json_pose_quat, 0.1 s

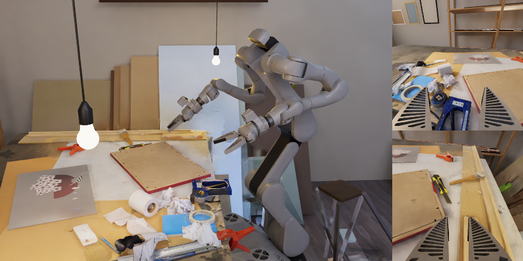R 396 -379 89, 70 -22 -67, -24 -97 7, 45. L 339 259 207, 93 0 -37, -1 -100 -1, 119. Camera 982 1685 855, -32 -88 -34, -94 34 0
{"right": {"position": [0.396, -0.379, 0.089], "rotation": [0.079, 0.910, -0.095, 0.395], "gripper": 0.045}, "left": {"position": [0.339, 0.259, 0.207], "rotation": [0.003, -0.828, 0.008, -0.561], "gripper": 0.119}}

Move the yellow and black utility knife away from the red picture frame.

{"right": {"position": [0.426, -0.379, 0.092], "rotation": [0.058, 0.915, -0.068, 0.393], "gripper": 0.046}}
